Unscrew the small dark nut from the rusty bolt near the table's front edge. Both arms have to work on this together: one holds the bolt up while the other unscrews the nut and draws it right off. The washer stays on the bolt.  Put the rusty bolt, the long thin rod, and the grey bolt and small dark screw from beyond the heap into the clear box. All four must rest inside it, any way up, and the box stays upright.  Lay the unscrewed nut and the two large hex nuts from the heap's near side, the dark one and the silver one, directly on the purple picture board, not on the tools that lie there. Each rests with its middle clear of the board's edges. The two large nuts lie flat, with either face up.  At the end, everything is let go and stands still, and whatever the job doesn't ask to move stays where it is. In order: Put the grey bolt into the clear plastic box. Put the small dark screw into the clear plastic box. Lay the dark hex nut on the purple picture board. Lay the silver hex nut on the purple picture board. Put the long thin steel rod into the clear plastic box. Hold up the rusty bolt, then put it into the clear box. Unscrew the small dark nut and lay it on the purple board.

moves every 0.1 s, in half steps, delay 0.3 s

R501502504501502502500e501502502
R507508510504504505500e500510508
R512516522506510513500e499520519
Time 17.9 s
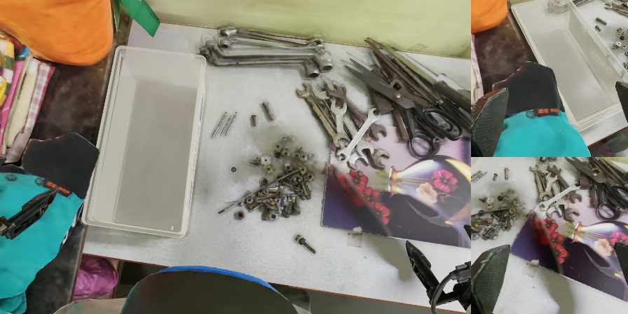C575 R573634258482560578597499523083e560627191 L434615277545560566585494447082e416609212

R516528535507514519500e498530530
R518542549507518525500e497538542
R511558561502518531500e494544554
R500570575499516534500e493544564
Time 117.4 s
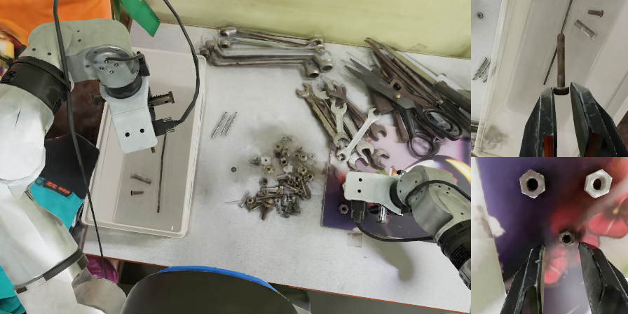C575 R566678275489599501519502598025e576607235 L465641302502598483403498475011e444587275

R495462505
R495466505
R495478505
R495488505
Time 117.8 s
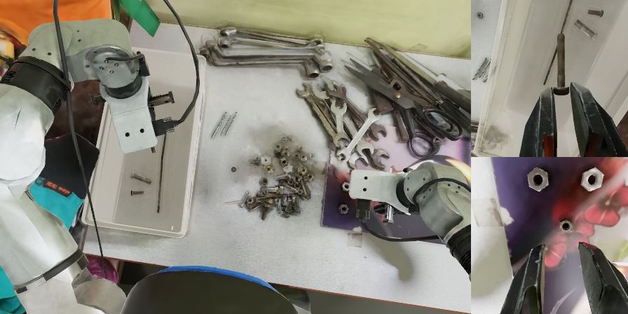C575 R567673275490599500519502598025e577603234 L465641302502598483403498475011e444587275

R498492507
R498492507
R498494507
R499496504
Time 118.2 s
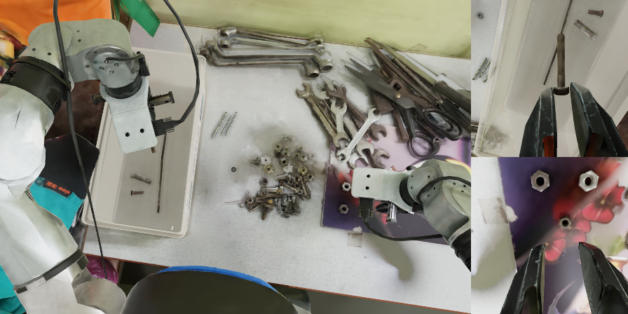C575 R566670275489599500519502598025e577602233 L465641302502598483403498475011e444587275

R499498502
R499498502
hold
hold
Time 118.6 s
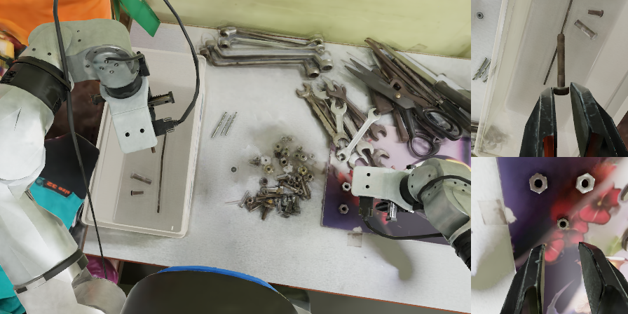C575 R566669276489599501519502598025e577602233 L465641302502598483403498475011e444587275

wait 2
L500530500
L502560499
L498570501
L500572500
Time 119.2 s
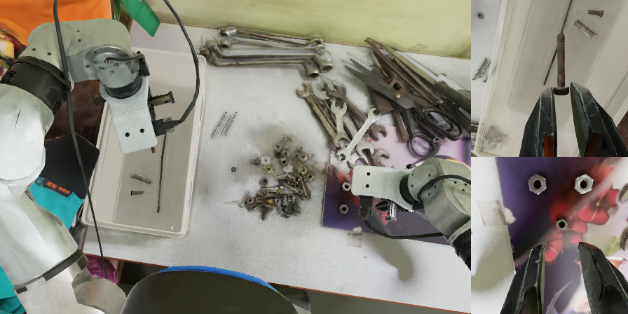C575 R566669276489599501519501598025e577601233 L466641302503598483403498475011e444587275

L501576502
L499570502
L497570505
L497574505
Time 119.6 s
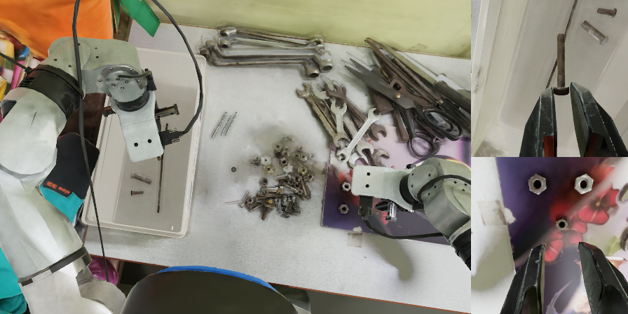C575 R566669276489599501519501598025e577601233 L466653301503598482403498475011e445592277

L497570505
L496540507505502503515
L495514505504502501515
L496504501502500501511
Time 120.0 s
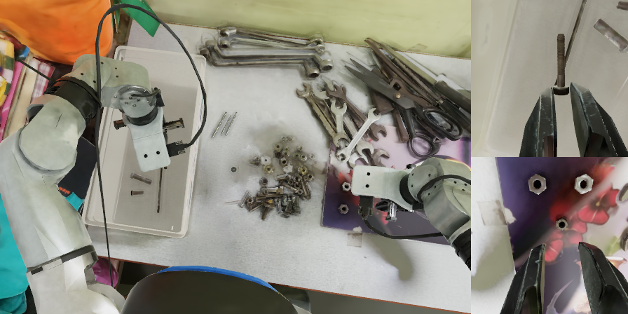C575 R566669276489599501519501598025e577601233 L466666301503598481403498475011e446599278

L498504499
L498502499
L496502499
hold
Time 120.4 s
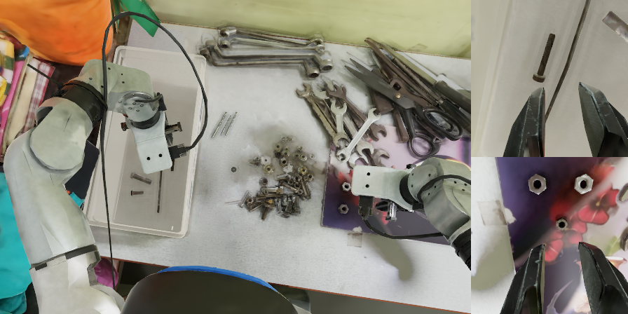C575 R566669276489599501519501598025e577601233 L466669302502599483403498475024e447601279

L498462501
L500424500
L503398495
L505400488
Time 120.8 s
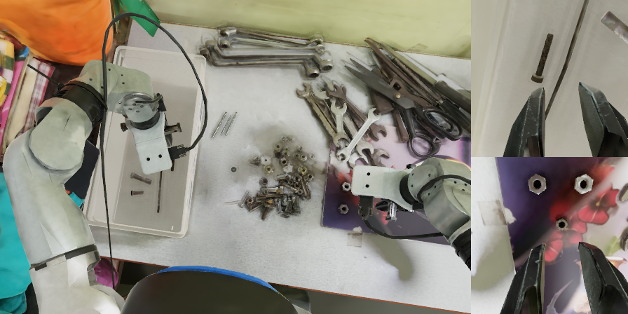C575 R566669276489599501519501598025e577601233 L466669302502599484403498475024e447600279

L503400489493502498500
L504400491495502497500e491464484
L504436493
L505472496
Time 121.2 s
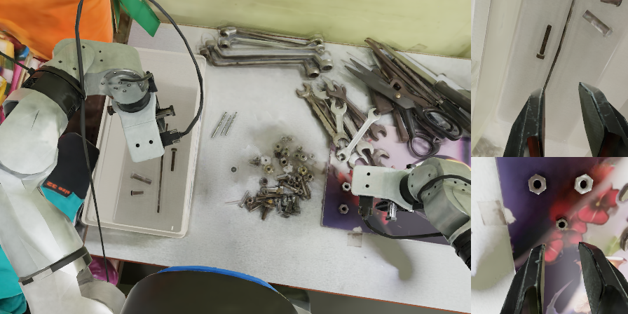C575 R566669276489599501519501598025e577601233 L465651303501599485403497475024e444591276

L507494496
L506498498
L506498498
L506498498
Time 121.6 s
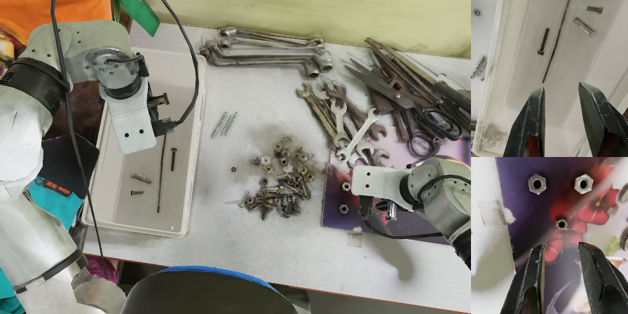C575 R566669276489599501519501598025e577601233 L465641302501599484403497475024e443587274

L504498499
hold
hold
hold
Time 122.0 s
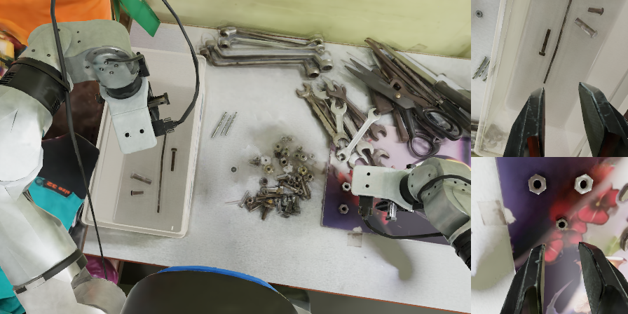C575 R566669276489599501519501598025e577601233 L465641302502599484403498475024e443587274

hold
hold
hold
hold
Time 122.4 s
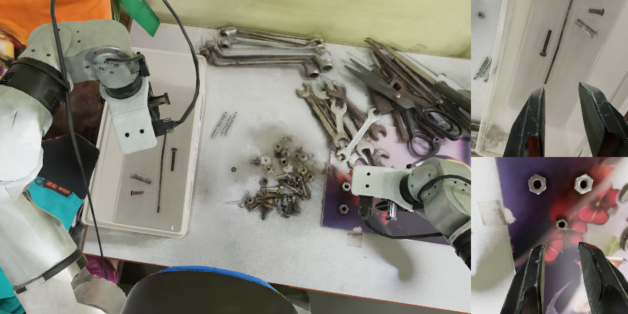C575 R566669276489599501519501598025e577601233 L466641302502599484403498476024e443587274

hold
hold
hold
hold
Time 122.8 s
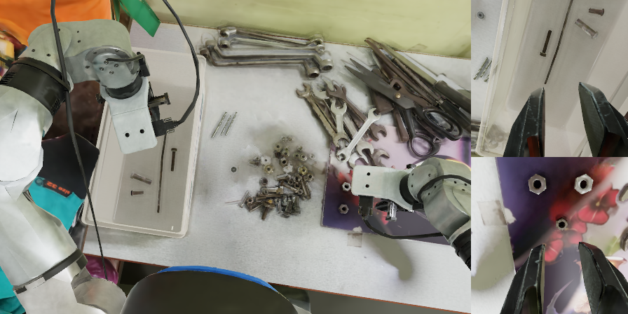C575 R566669276489599501519501598025e577601233 L466641302502599484403498476024e443587274

hold
hold
hold
hold
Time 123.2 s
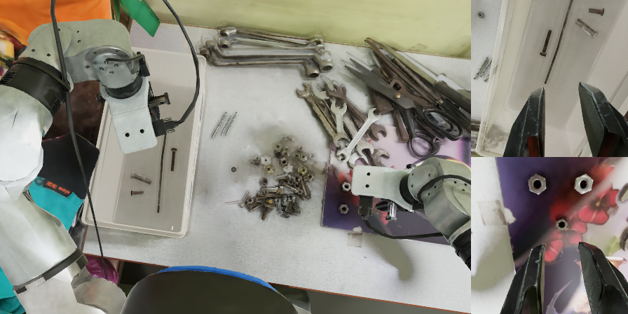C575 R566669276489599501519501598025e577601233 L466641302502599484403498476024e443587274

done
